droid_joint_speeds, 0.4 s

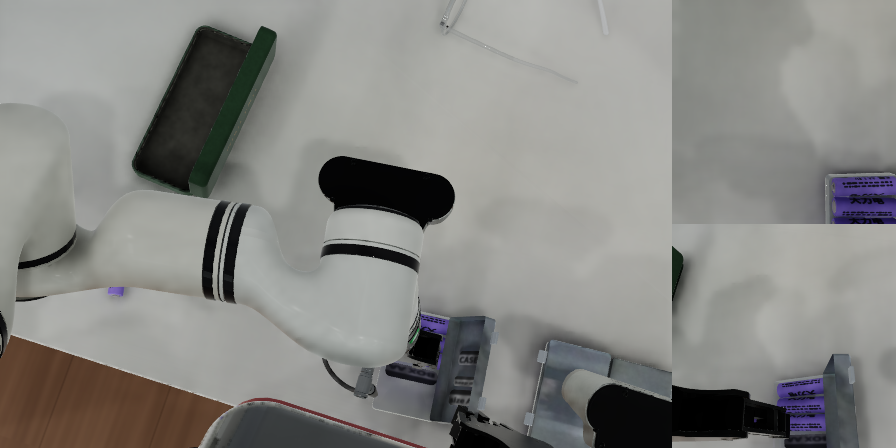R joints -17 99 -139 -122 -158 -54 222, 180 -79 59, 32 46 -83, 6 -88 -46, 9. L joints -56 -117 137 89 132 89 -268, 220 6 61, 0 -7 -100, 6 -100 7, 50. Camera 96 16 1017, 22 6 -97, 28 -96 0

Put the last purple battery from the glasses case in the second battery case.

[0.00, 0.00, 0.00, 0.00, 0.00, 0.00, 0.00, 0.95, -0.16, -0.04, 0.12, -0.14, -0.09, -0.15, -0.12, 0.33]
